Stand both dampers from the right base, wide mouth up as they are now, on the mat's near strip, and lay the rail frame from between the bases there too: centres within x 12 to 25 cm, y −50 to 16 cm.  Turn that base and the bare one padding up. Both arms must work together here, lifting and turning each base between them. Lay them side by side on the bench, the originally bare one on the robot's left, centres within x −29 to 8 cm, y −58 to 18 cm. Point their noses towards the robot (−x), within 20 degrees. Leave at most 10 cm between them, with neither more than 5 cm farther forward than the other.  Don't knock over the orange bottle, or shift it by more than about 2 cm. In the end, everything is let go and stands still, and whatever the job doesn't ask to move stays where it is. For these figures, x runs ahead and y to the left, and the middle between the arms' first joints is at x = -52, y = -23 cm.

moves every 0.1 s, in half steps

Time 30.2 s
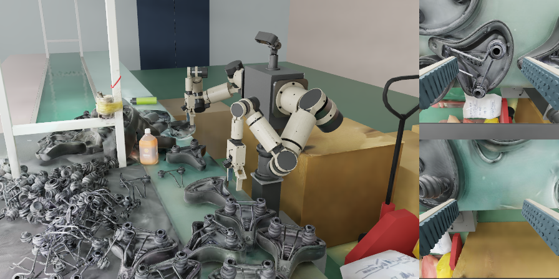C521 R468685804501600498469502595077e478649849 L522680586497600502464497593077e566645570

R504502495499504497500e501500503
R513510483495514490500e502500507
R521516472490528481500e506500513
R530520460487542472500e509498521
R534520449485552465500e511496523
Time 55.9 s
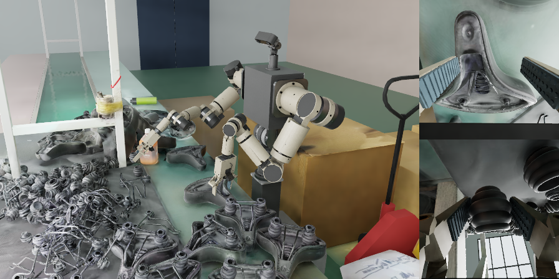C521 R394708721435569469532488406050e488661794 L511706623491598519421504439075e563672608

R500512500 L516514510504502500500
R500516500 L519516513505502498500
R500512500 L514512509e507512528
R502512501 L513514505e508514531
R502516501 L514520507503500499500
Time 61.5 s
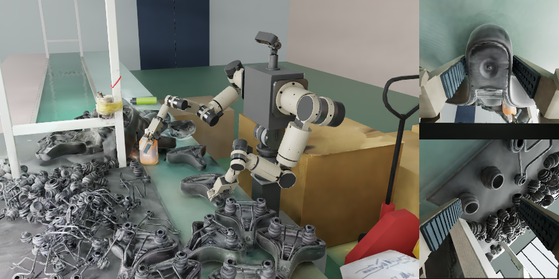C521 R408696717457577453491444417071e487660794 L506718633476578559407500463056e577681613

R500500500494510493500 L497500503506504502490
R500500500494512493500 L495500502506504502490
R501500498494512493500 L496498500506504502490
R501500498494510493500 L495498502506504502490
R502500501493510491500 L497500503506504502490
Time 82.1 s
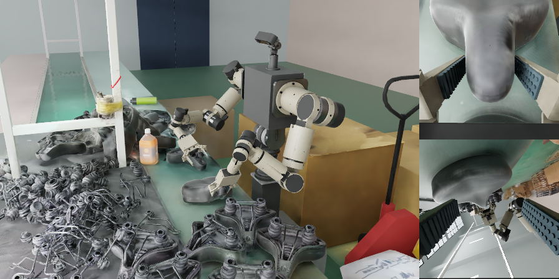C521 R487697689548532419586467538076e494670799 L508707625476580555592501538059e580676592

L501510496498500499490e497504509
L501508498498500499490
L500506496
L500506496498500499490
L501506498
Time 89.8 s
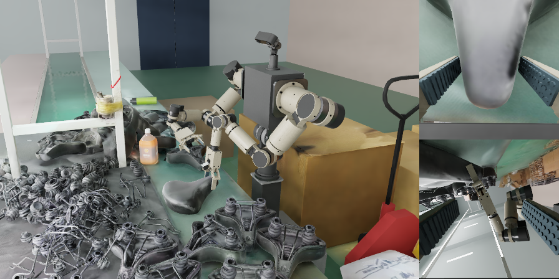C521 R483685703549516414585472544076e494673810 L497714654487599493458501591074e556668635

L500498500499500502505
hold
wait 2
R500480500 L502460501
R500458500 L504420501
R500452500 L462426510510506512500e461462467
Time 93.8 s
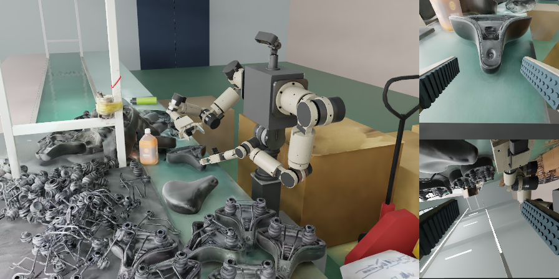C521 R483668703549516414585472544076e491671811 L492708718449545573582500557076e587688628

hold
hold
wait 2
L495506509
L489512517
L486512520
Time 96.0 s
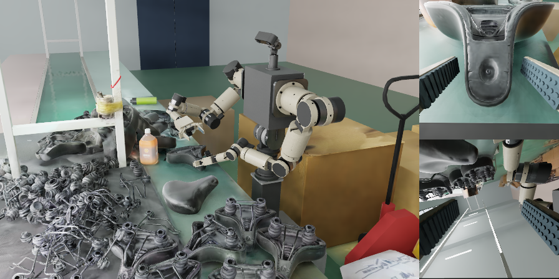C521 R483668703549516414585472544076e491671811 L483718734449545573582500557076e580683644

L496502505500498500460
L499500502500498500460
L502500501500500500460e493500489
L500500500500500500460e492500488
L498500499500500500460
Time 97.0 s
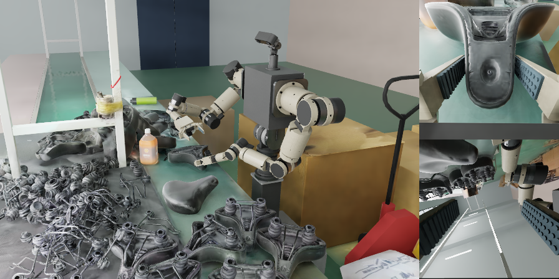C521 R483668703549516414585472544076e491671811 L484717734453545576585499553059e577682640

L508500490499510502490
L509500493500508500490e493500485
L507502492500506500490e495498492
L504500495500506500490
L504500495
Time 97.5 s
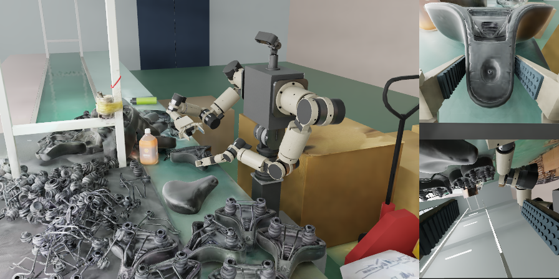C521 R483668703549516414585472544076e491671811 L486717732458545579588499547059e574682635

L505500493499504502490
L506502496500506500490
L504500495498506499490e497498501
L504500495e502500507
L503500497502504501490
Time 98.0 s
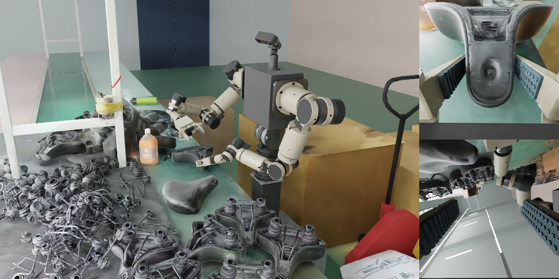C521 R483668703549516414585472544076e491671811 L487717731461545580590500543058e574682634

L503502497
L501500496498502499490e499500502
L503500497498504499490
L503500497
L502502494500504500490
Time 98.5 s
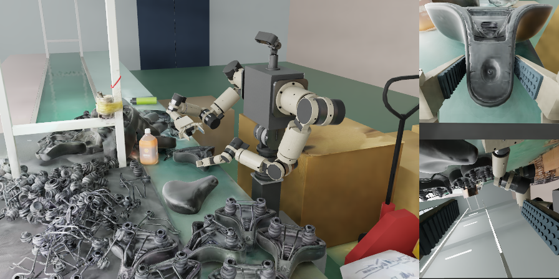C521 R483668703549516414585472544076e491671811 L488717730464545582592500540058e573681633

L503502497
L502500494500502500490e502500501
L504500495500504500490
hold
L501502498
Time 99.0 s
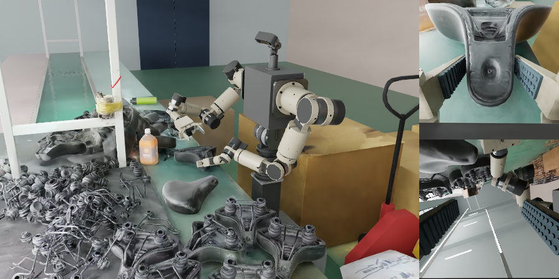C521 R483668703549516414585472544076e491671812 L489717730467545583593499537058e572681632

hold
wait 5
R488520527500502506500e505508517
R456572601503506520500e518524560
R435624689511510534500e537536607
R439648752519510541500e556534638
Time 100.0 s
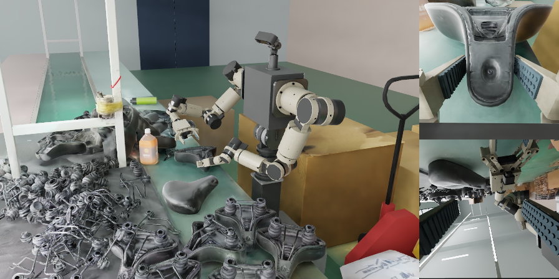C521 R473688734541530414591487539076e497676827 L489717730467545583593499537058e572681632

R462642776526506539500e563518641
R489606750529502532500e561504618
R501558660520502520500e541498575
R501520556506502507500e517498528
R501504509
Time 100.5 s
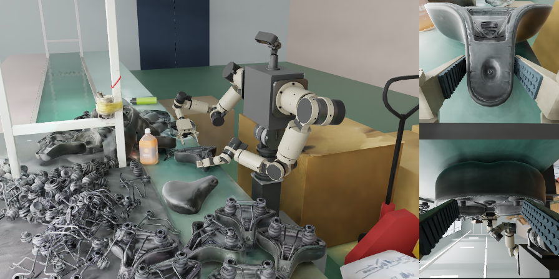C521 R470708778531551420593500536076e507678849 L489717730467545583593500537058e572681632

hold
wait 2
R496522500e496500494
R490564503500496500500e490500486
R495568502500494500500e487500483
R500530500e493500491
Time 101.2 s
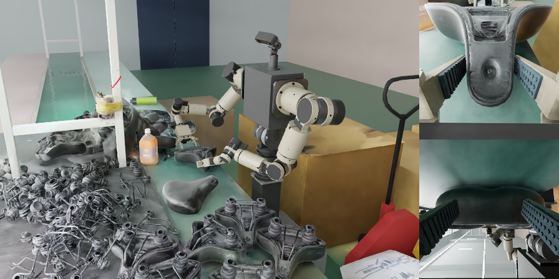C521 R469718779533551421592500538076e506678847 L489717730467545583593500537058e572681631

R501504498
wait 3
R501500498
R501500496
hold
R501500496
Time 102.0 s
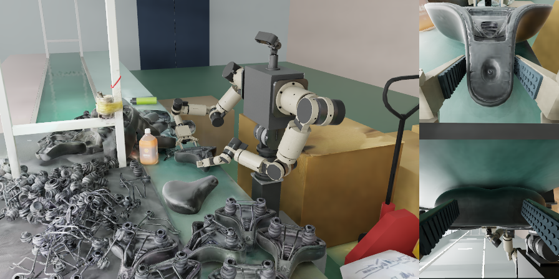C521 R469719778533551421592501539076e506678847 L489717730467545583593499537058e572681631

R501500496
R501500496
R501500496
R503500497
R504500495
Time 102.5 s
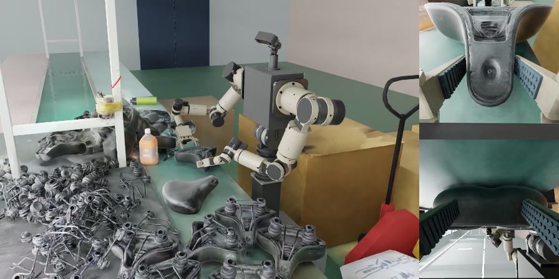C521 R470718777533551421592501539076e506678847 L489717730467545583593499537058e572681631

R502502494
R501502496
R501500496
R501500496
R501500496
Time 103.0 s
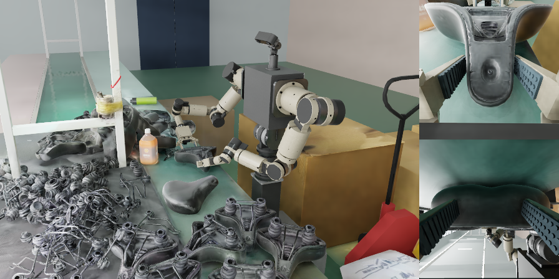C521 R470719776533551421592501539076e507678846 L489717730467545583593500537058e572681631

R504500495
R504500495
R500500500
R500500500
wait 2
R501500498
R501500496
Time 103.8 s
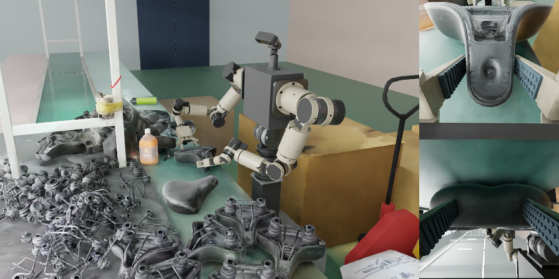C521 R470719775533552421592501539077e507679846 L489717729467545583593500537058e572681631

R502500494
R502500494
hold
hold
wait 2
R507488498500502487500 L503492499508504490505
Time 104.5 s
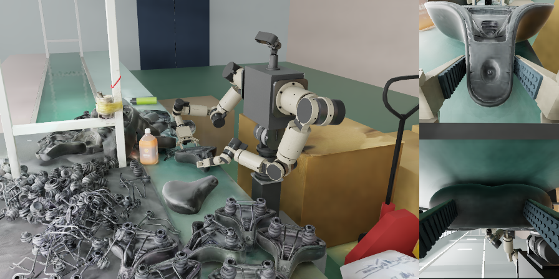C521 R471718775534551421592498539079e507679846 L490717729469545584593497536058e571681631

R512478496501504475500 L505486498515504482500
R510474495501506475500 L501480496517502483500
R511474498501506475500 L503478497518504481500
R511476498501506475500 L503476497516502480500
R510476497501506475500 L501476496516502480500
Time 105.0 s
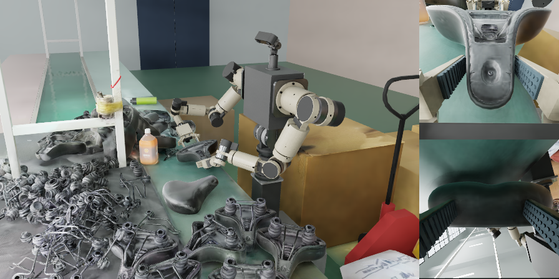C521 R474712774541543420591477534079e505678845 L491712728478537590592477532059e567678629

R510474497501506473500 L501476496516502478500e476482485
R508472496501506475500 L501474498516500480500e478484484
R508474496501508475500 L503476497514500480500
R510476497501508475500 L503474497514500480505
R510476497499508474500 L501476498516500480500
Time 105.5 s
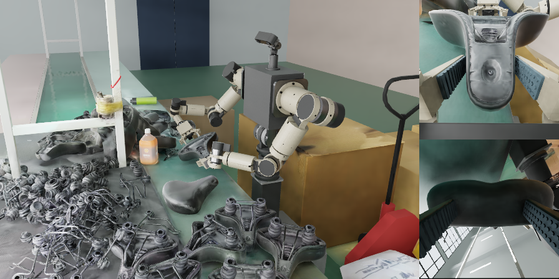C521 R477704773545531417583452527079e504678845 L492705728486525596584452525059e562674626

R508476496499508474500 L503476499514500480500
R508476496501508475500 L503476497513498477500e490490488
R508474496501508475500 L503474497515498478500e488490485
R507474498501508475500 L503476497512500479500
R507476498501510475500 L501476498512498479500
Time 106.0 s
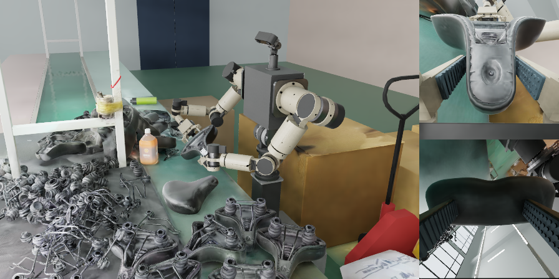C521 R480697772545520413570432520079e507679846 L493698727489515598571432518060e559672625

R507478498502510477500 L501478498513498477500
R507480498502508477500 L503480497511498476500
R505482498501510475500 L503480497510496478500
R506482496501510475500 L505482498510496478500
R507484498503510475500 L503482499511498476500e500500487
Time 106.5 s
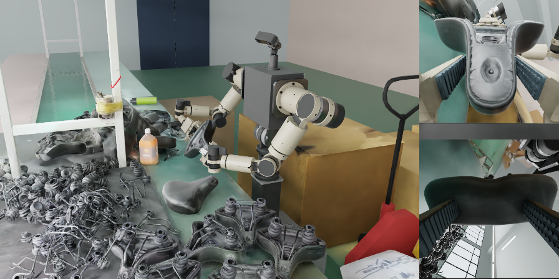C521 R481691771540511409553416513079e512680848 L494693726489506599554416512060e561673624

R505484498503510475500 L503484499511498476500e499498487
R505488498503510475500 L503486497508496477500
R505490498503510475500 L503488497508496477500
R505490498503510475500 L503490499509496476500
R505492498503510475500 L503490499509496476500
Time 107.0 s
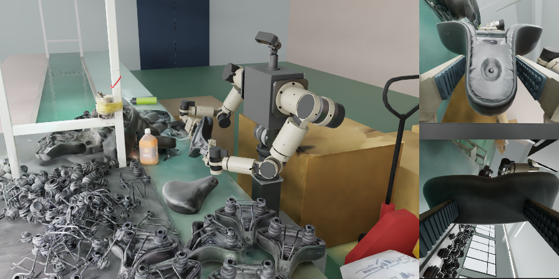C521 R482688770532504405532405507079e519682851 L494689726486501599533406505061e562674621

R505494498503510475500 L505492498508496477505
R503494497503510475500 L503494499506496477500
R503494497503510475500 L503494499507496475500
R503494497505510476500 L505492498507496475500
R503498497504508478500 L504494500504496478500
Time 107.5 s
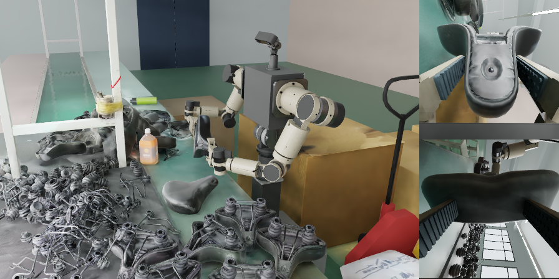C521 R483686769523501403509400501079e527682854 L495687725481498598510400500062e566676618

R503500499502506482500 L503496499504496482500
R503498499504506484500 L503496499504496484500
R502498501503502492500 L502498501501498492500
hold
hold
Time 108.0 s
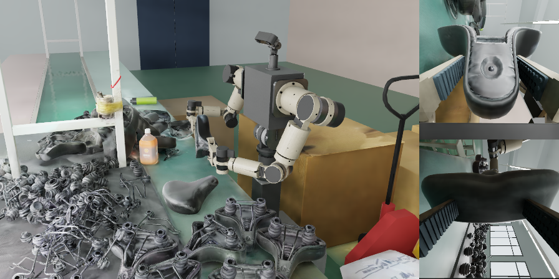C521 R483686769521501402500400499078e529682855 L495686725479498598501400498062e567677616

hold
R501500498502504490500 L501498498502498488500
R501498496504508478500 L501494498505496476500
R501498496505510474500 L503494499505494474500
R504500495507508475500 L504496500505494476505
R503502497506506477500 L504500500505496476500
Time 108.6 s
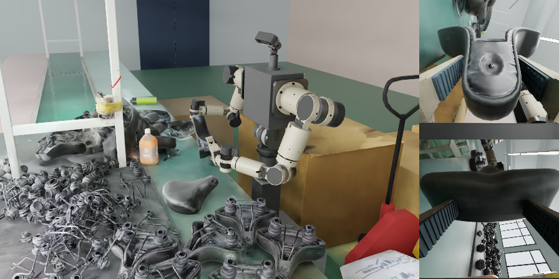C521 R483685768513502401479402496079e535682858 L495685724474499596480402494063e569678612

R501502498506508477500 L504500500503494475500
R501504498507508475500 L503500497503494475500e511506487
R501506498507506475500 L505502498503496475500e513508494
R501508498509506476500 L503502499503494474500
R501510498509506476500 L503504499501494473500
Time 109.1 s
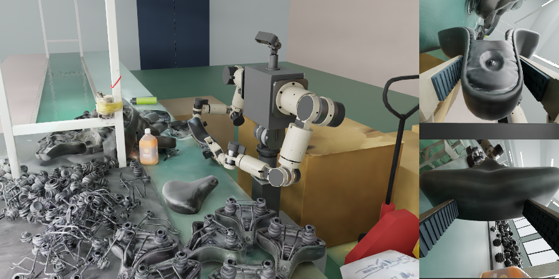C521 R483687767507507400456411491078e539680861 L496686724468504595456411489063e570678607

R501512498508504479500 L503506499500494477500
R501510498507504481500 L504506501500496483500e510508502
R501508498506504483500 L504506501501498485500e521518512
R500508500505502487500 L502504501503496486500
R498508499503502491500 L500506500500496487505
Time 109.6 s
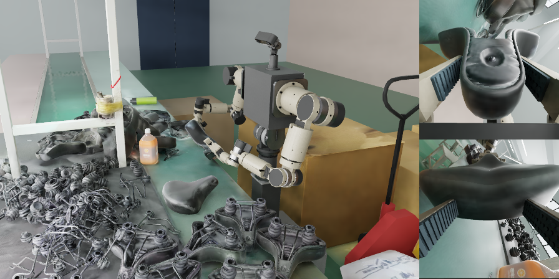C521 R483689767505511401442419488079e540678863 L496687724465508593444419486064e570677605

R499506497503502491500 L502506501500498489500e513512511
R501506498503500491500 L503504499501498492500e526522522
R500506500503500492500 L502502501503498492500
R500504500502502494500 L502502501501500492500
R500504500502500494500 L500504500500498494500e520516522
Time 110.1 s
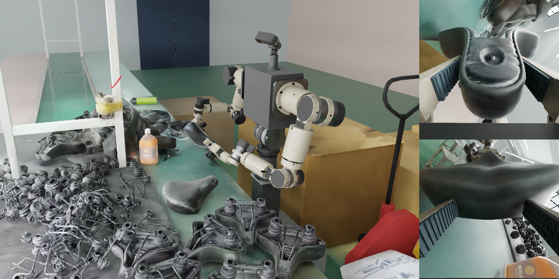C521 R483691767505514401436424487079e540678864 L496688724464511593437424485064e572679606

R500504500502500494500 L500504500500498496500e530524534
R498504499504502495500 L500504500501498492500
R500504500504500495500 L500502500502498494500
R500504500502500494500 L502502501502498494500e521516529
R498504499502500494500 L500502500500498494500e525518537
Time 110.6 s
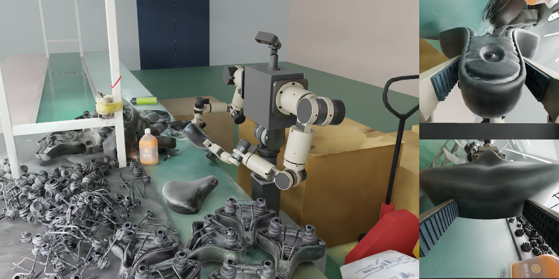C521 R482692766505516401432428485078e539677865 L496689723463513592433427484064e579684614

R500504500502500494500 L499502502500498494500
R501504498502502494500 L500502500500498494500
R501506498502500494500 L500502500500498494500
Le516510532
Le515508529
